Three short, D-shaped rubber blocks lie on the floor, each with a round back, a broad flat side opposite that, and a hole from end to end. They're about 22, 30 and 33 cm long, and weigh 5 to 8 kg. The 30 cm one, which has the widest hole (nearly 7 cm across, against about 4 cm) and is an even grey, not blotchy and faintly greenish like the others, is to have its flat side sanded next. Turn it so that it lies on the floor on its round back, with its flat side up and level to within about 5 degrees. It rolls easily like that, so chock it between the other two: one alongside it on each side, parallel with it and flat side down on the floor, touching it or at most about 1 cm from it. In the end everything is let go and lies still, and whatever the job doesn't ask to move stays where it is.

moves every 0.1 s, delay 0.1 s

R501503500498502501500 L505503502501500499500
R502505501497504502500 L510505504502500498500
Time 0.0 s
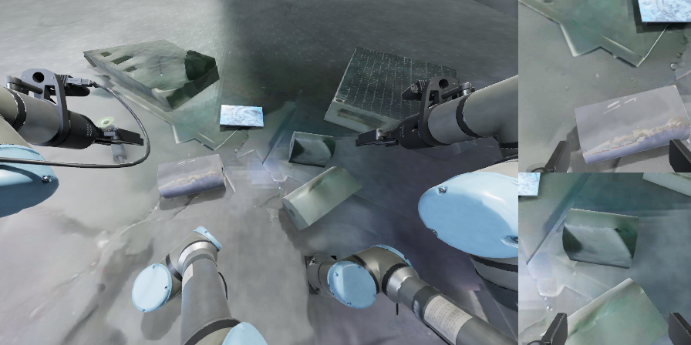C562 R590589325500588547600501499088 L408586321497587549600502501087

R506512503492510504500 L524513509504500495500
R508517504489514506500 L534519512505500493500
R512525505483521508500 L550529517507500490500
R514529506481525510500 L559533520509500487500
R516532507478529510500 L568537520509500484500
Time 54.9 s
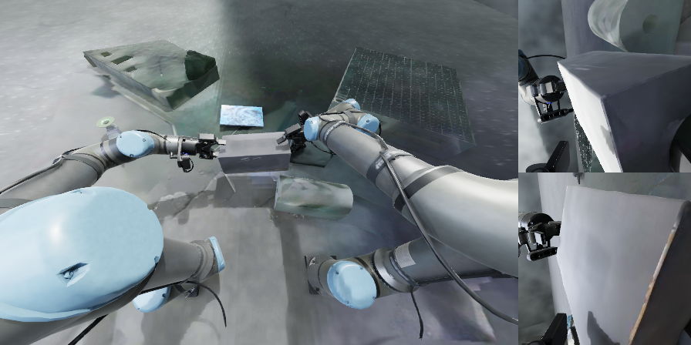C562 R524628348414543470543590506088 L470629348595530512469595502088

R483500501 L484500502
R483502500 L485501502
R483505501500499502500 L485503502
R483507501 L485505502
R483509501 L485508501
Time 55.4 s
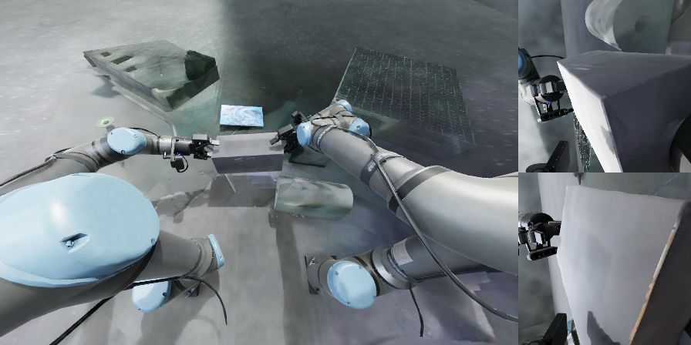C562 R517629348414542470542590506088 L463630349595530512469595502088

R483510500 L486509501
R485511500 L487510501
R486512500 L489510501
R489512500 L491511500
R490512499 L493511500
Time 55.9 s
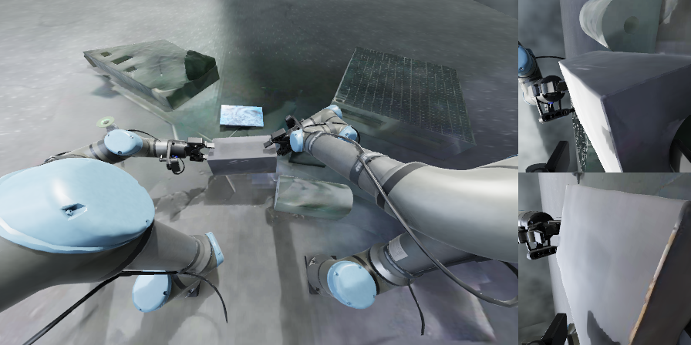C562 R511635348414542470542591507088 L457635349595530513469595502088

R493512499 L495511499
R494512499 L497511499
R496513498 L499512499
R497512497 L500512498
R498512497 L500512498
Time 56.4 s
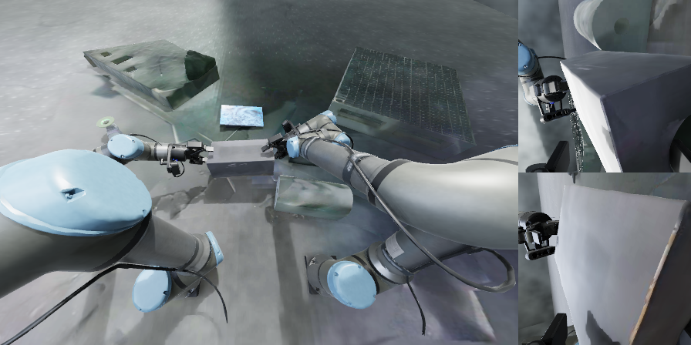C562 R509641348414542470542591506088 L455641348594530513469595502088

R498512497 L500511497
R498513497 L501511497
R498513497 L501511497
R498513497 L501512497
R498512497 L501512497
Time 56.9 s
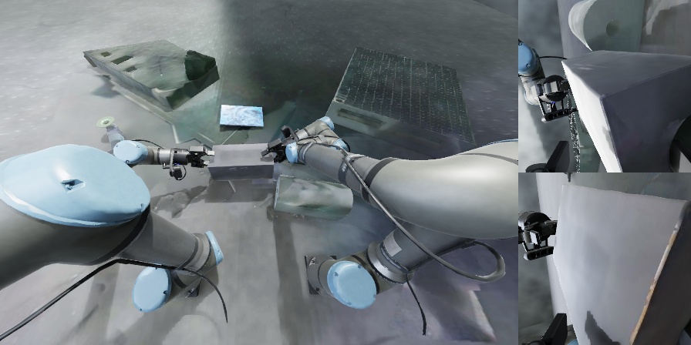C562 R509648346414542470542591506088 L455646347594530513469595503088

R498512497 L501512497
R498512498 L501511498
R498512498 L501511499
R498512499 L501511499
R498511499 L501510499
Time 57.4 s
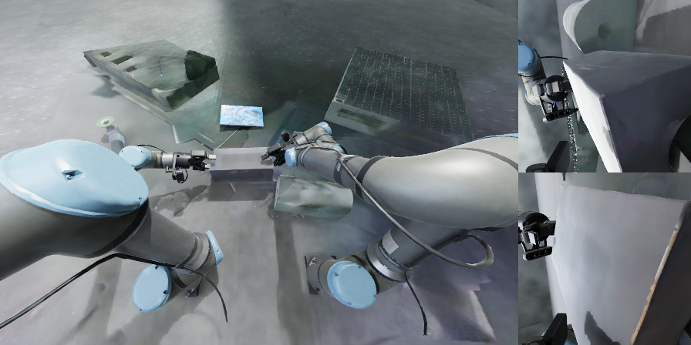C562 R509654345414542470542591506088 L455652346594530513469595503088

R498510499 L501509499
R498508499 L501508500
R498507500 L501507500
R498506500 L501506501
R498505500 L501504500
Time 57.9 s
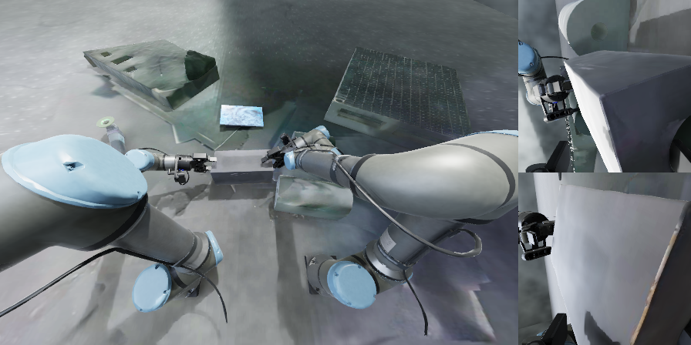C562 R509659345414542470542591506088 L455656346594530513469595503088

R498503500 L501503500
R498501500 L501502500
R498500500
R498499500
R498500500 L501501500
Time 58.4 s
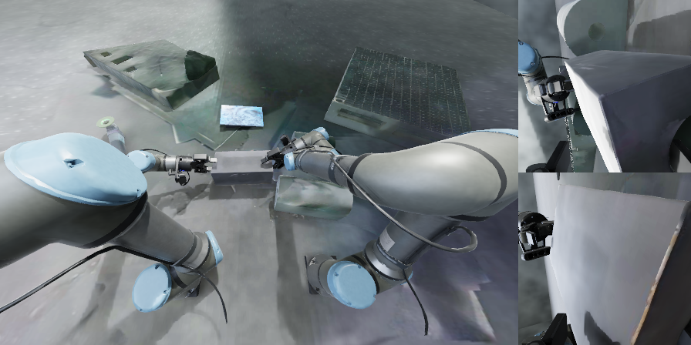C562 R509661345414542470542591506088 L455657346594530513469595503088

R498500499
R498500499 L501502499
R498500499499500500500 L500503499
L500504500
L500505500499501500500
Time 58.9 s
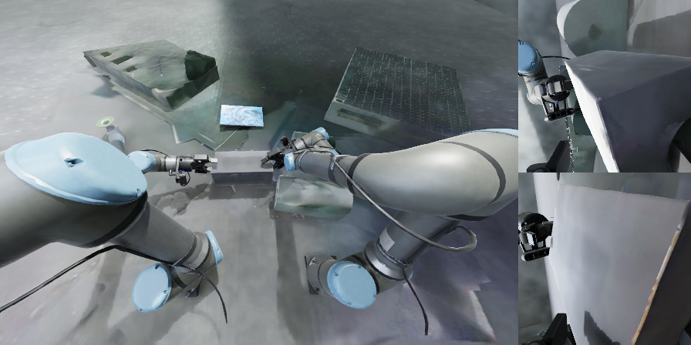C562 R510661345414542470542591506088 L455658345595530513469595503087

L503506501497502501500
L506506502495502501500
L508506503492503502500
L509505503491504502500
L510505503490505502500
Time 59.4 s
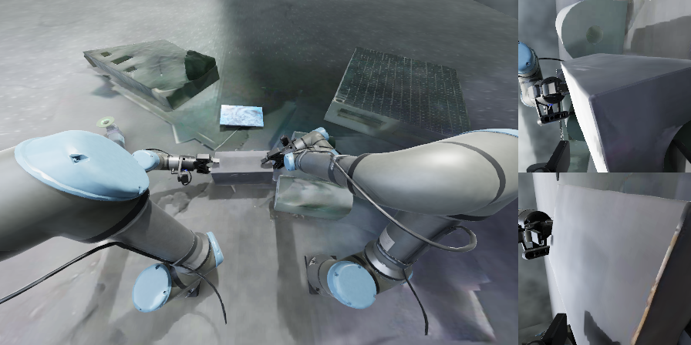C562 R509661345414542470542591506088 L457660346594532508468595497087

L510504503491504502500
L507502502493503501500
L504500501496502501500
L502498501
L501498500
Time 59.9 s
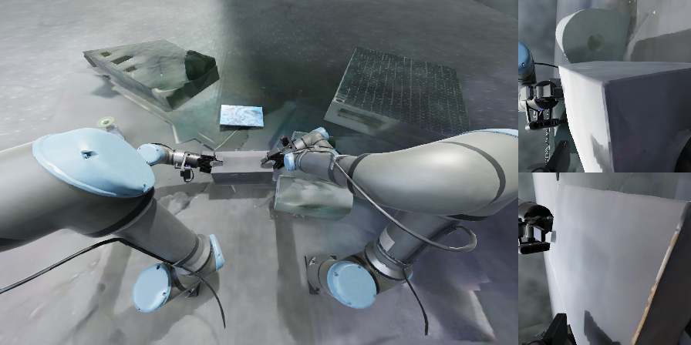C562 R509661345414542470542591506088 L461661347594535499465593488087

L500497501
L500497501
L500498501
hold
hold
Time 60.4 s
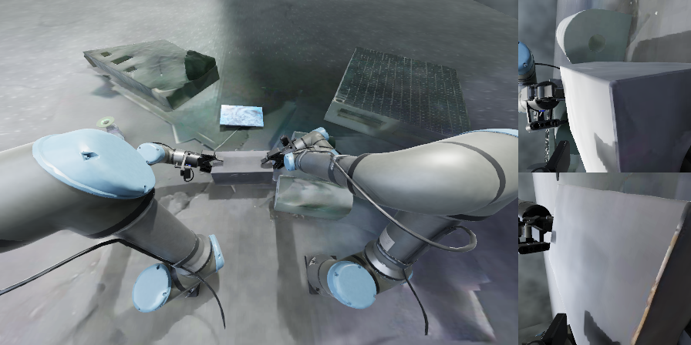C562 R509661345414542470542591506088 L461661347594535499465593488087

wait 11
R498499500 L500499501
R498498500
R498498500
R497497500 L500499499
R497496500 L500498499
R498494501 L500496500
R499491502 L501493501
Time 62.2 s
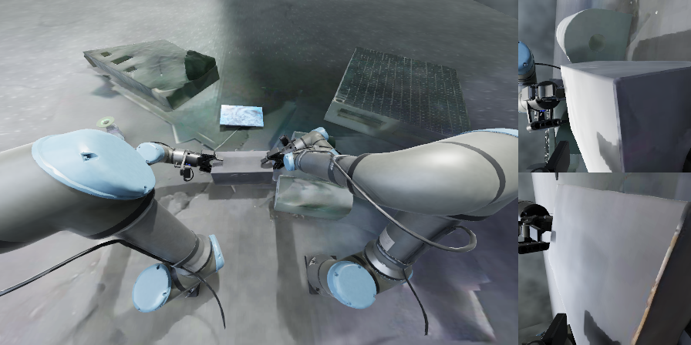C562 R509661345415542469543590505088 L461660347594535499465593488088

R499488504502500501500 L501490503
R499487506 L501488505501499500500
R500486509 L502487508
R501485511502499501500 L503486510502498500500
R503484513 L504484512
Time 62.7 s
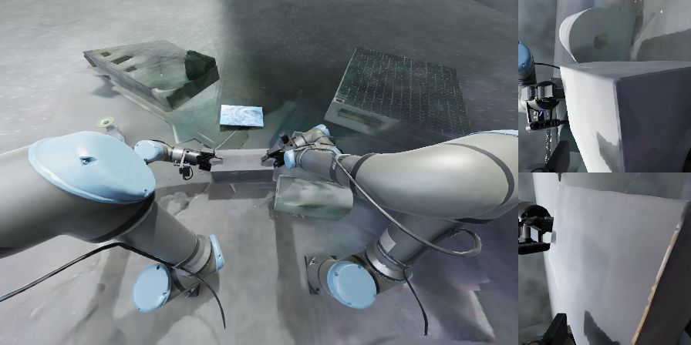C562 R510658346415542470542590506088 L461657348594535499465593488088

R503483513503498501500 L505484512502498500500
R504483513 L506483512502499500500
R505483513 L507483512503499500500
R507483512503500501500 L508483512503499500500
R508483511503500501500 L510483511
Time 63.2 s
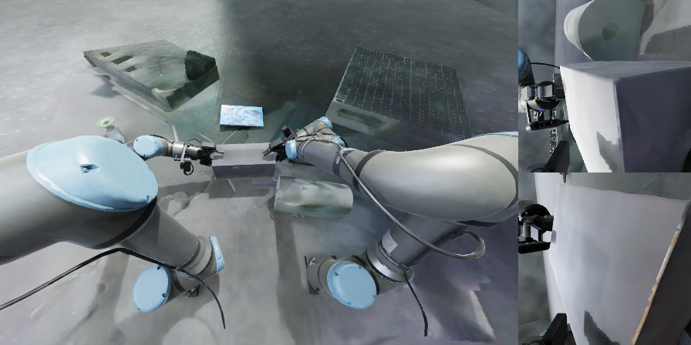C562 R512652352415543469542590509088 L463651353594535502465593490088

R509483508503501501500 L511484510503500500500
R509484507503501501500 L511483510503501500500
R511484505503502501500 L512484509503501500500
R512485504503502501500 L513484508503501500500
R513485503503502501500 L515485507503502499500
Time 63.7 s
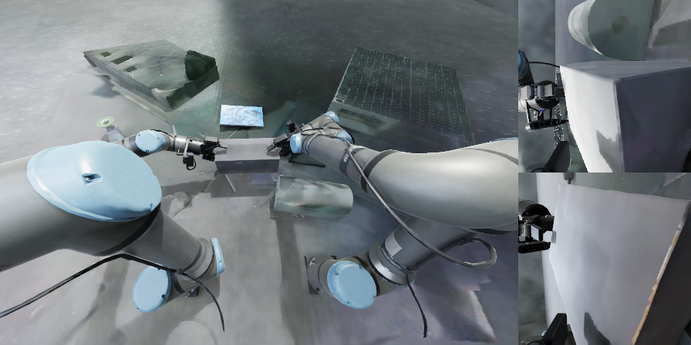C562 R517647354414543472542590512088 L468646356594535502465593494088

R513487502503502501500 L515485507503502500500
R514488500503502500500 L516486506503502500500
R515489500502503500500 L517488505503502500500
R516489499502503500500 L518487505503502499500
R517490499502503501500 L519487505503502499500
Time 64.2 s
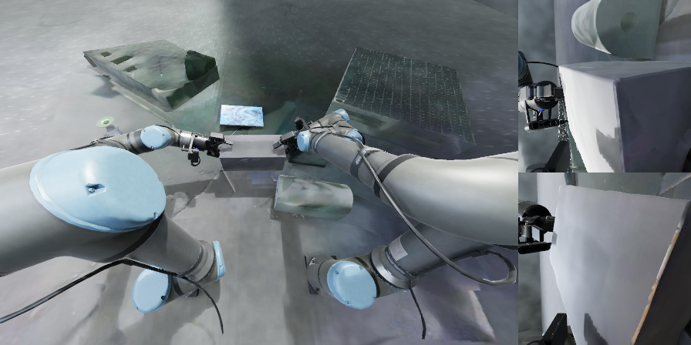C562 R523642355414545477542589514088 L475641358594535500465594498088

R517491497502502501500 L519489504502502500500
R517492497503502501500 L519489504503502500500
R517492496502503500500 L520489503503502500500
R518493497503503500500 L520490503503502499500
R519493497502503500500 L521490503503502500500
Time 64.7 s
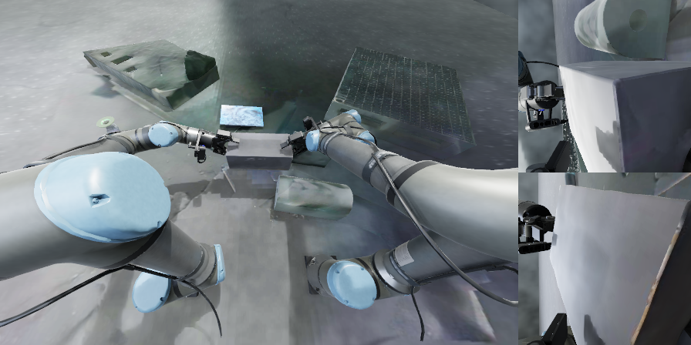C562 R531640353413545481543589515088 L483639359594535497465594502088

R519494497503502501500 L521491503502502500500
R519495496502502501500 L521492502502502500500
R519496496502502501500 L521492502502502499500
R519496496502502500500 L521493502503502499500
R519496496502502500500 L522494502502502499500
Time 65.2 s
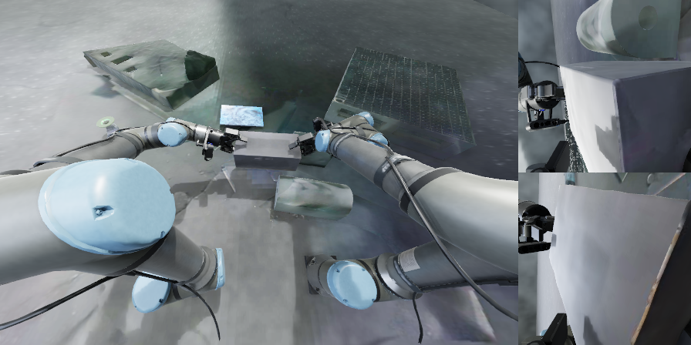C562 R540638351412545486543589516088 L492637359593535495465593506088

R519496497502502500500 L521494501502502499500
R519497497 L522495501502501499500
R520497497502502500500 L522494501
R520498497 L522495501502501499500
R500500500500500500500 L500500500500500500500
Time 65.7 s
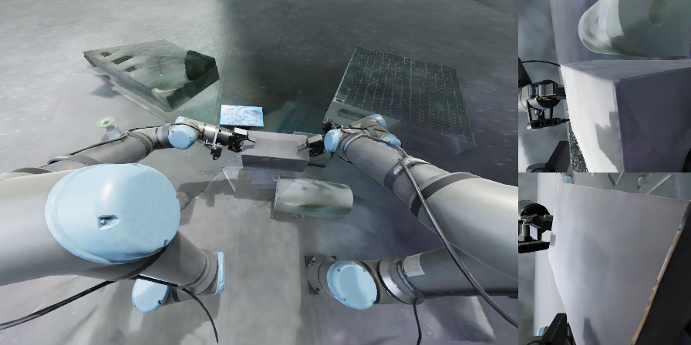C562 R549638349412546489544588516088 L500637358593535493466593509087

R500500500500500500500 L500500500500500500500
R496499502 L500498502
R497497503 L500494504
R499499502 L501490505
R500500501 L501494502
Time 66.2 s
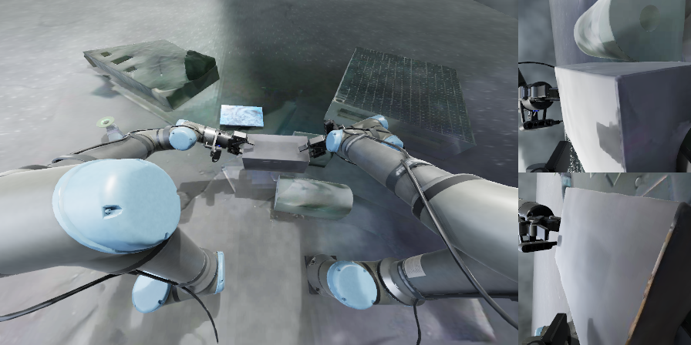C562 R550638349412547489545588516088 L499640357593536492465593508088

R500501501 L501497502
R500501501 L500498502
R500502501 L500499502
R500502501 L500500502
R500502501 L500501502
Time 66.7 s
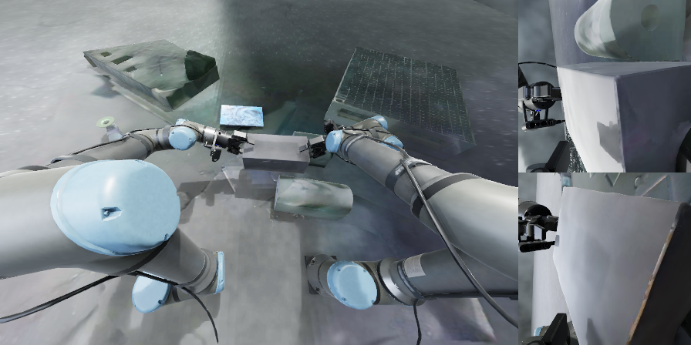C562 R550639349412547489545588516088 L499639357593536492465593508088

R500502501 L500501502
R500502501 L500501502
R500502501 L500501502
hold
L500499502
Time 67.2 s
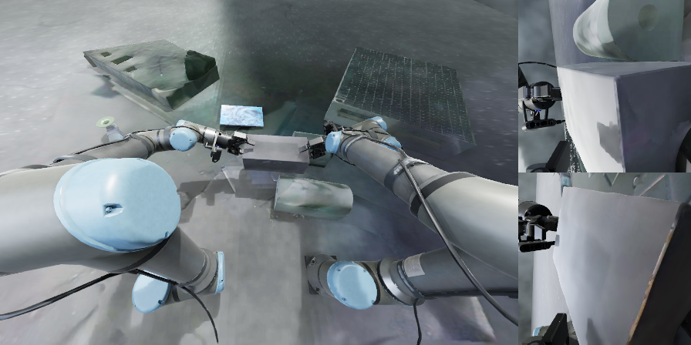C562 R550640349412547489545588516088 L499641357593536492465593508088

L500498502
L500498502
L500498502
R499499502 L501497502
R500499502 L502497502
L503497502
R503498501 L505497501
R504498501 L507497501
R507498500 L510496501
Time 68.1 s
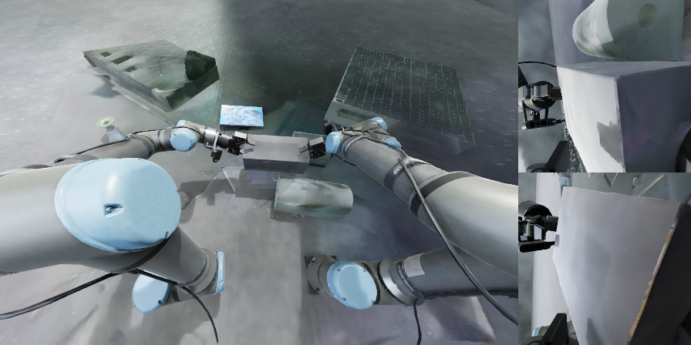C562 R551641349412547489545588516088 L500641357593536492465593508088

R509499500502501501500 L511496501502500499500
R511499500 L513495501
R511499500 L513495501
R511497500 L514495501501501499500
R511498500502501500500 L514495501
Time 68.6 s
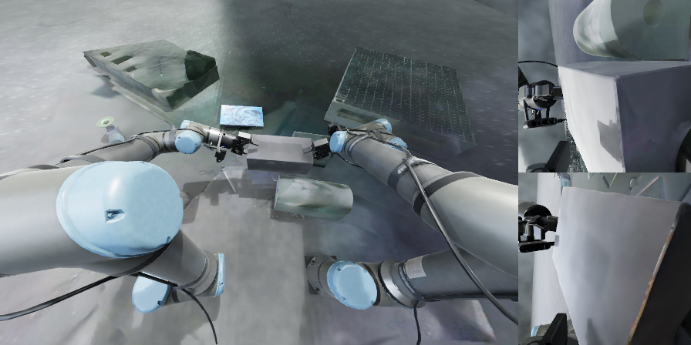C562 R555641348412546490544588517088 L504641357593536492465593509088

R512498500 L514495501
R511499499 L514494502502500499500
R500500500 L500500500500500500500
R500500500500500500500 L500500500500500500500
R495502501 L500499502
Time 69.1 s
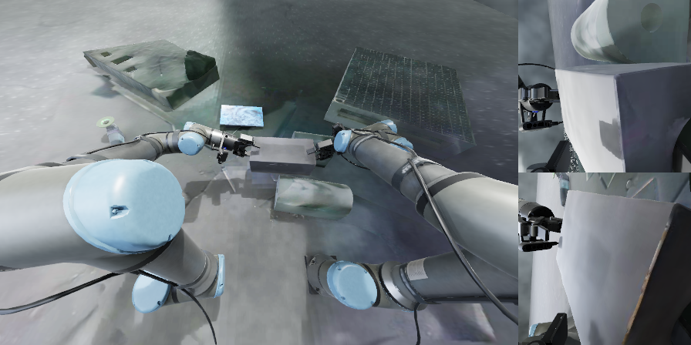C562 R559642347412547491545588517088 L506644356593536490465593509087

R494500502 L500495503
R496498502 L500492504
R499499501 L501487506
R500501501 L501488506
R500501501 L501495503
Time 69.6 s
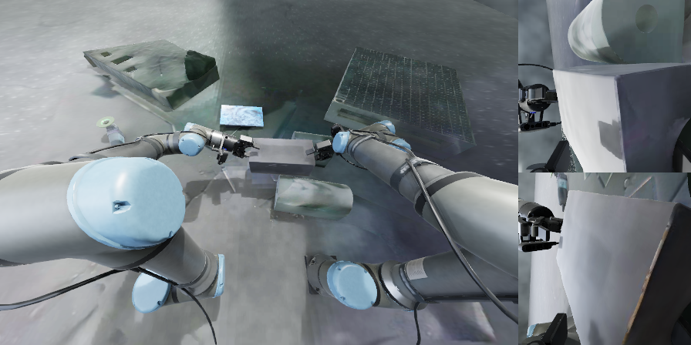C562 R559643347412547491546587517088 L505645356593537490464593509088

R500501501 L500497502
R500501501 L500498502
R500502501 L500499502
R500503501 L500500502
R500502501 L500500502
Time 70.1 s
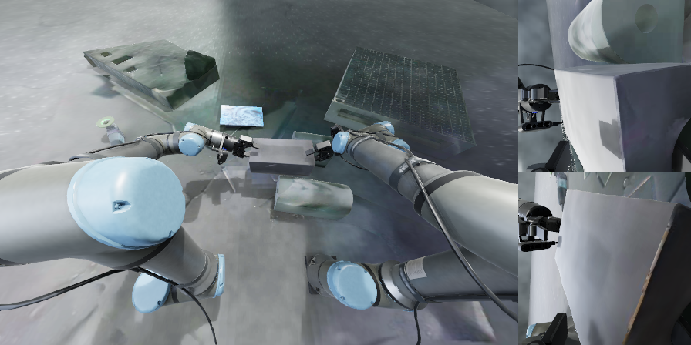C562 R559643347412547491545587517088 L505645356593536490464593509088

R500502501 L500500502
L500499503
L500499503
L500498502
L500497502
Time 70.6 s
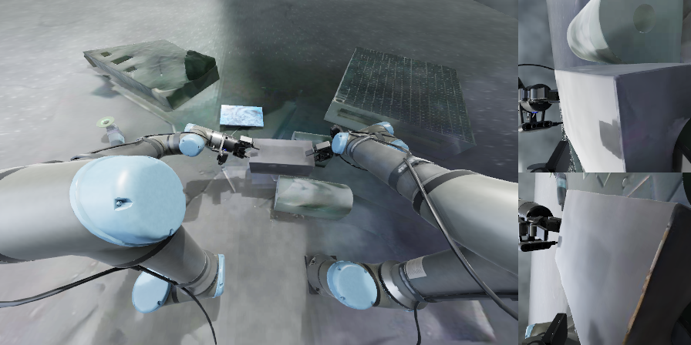C562 R559644348412547491545587517088 L505646356593536490464593509088

L500497502
R501500502501501501500 L501497505502500499500
R501501503502502501500 L502496508503501498500
R505505502503504501500 L506498511503503499500
R508509501502505501500 L510500511502504499500
R515514499502504500500 L518505508502503499500
R500500500500500500500 L500500500500500500500
